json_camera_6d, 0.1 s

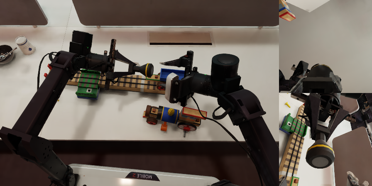R 79 -58 595, -81 -26 53, 2 -91 -41, 65. L -26 -84 649, 97 14 20, 15 -99 -4, 30. Camera 878, 0 -44 -90
{"right": {"position": [0.079, -0.058, 0.595], "rotation": [-0.591, 0.322, -0.739, 0.017, -0.912, -0.411], "gripper": 0.065}, "left": {"position": [-0.026, -0.084, 0.649], "rotation": [-0.195, -0.071, 0.978, 0.152, -0.988, -0.042], "gripper": 0.030}}

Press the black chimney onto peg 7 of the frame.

{"right": {"position": [0.079, -0.058, 0.595], "rotation": [-0.592, 0.321, -0.739, 0.018, -0.912, -0.411], "gripper": 0.066}, "left": {"position": [-0.025, -0.084, 0.649], "rotation": [-0.193, -0.071, 0.979, 0.152, -0.987, -0.042], "gripper": 0.000}}
